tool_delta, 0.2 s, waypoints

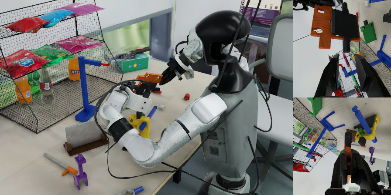R 49 500 1013, -70 72 1, 38 38 -84, 8. L -56 493 940, 16 22 96, -37 92 -15, 26. Camera 710, 0 49 87, 100 0 0

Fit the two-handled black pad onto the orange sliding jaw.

R500500500500500500492 L501503475498500489503
